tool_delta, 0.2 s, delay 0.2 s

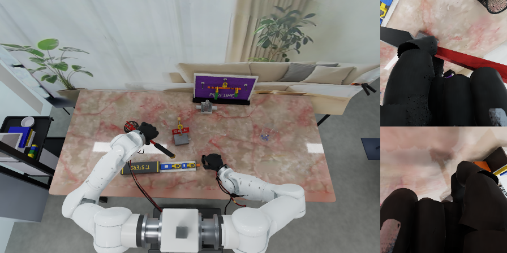R 65 1300 409, -84 54 -7, 1 -11 -99, 0, tips 14 -152 178, 16 -145 171, -26 -133 97, -14 -131 88, 7 -125 77. L -198 1049 454, -6 100 -7, 23 8 97, 7, tips -31 140 188, -29 142 179, -41 124 94, -31 125 85, -12 122 85. Camera 1326, 0 89 45, 100 0 0

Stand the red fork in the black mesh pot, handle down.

R502499507500500500500t500500500 L607528485499519486493t500500500i500500500
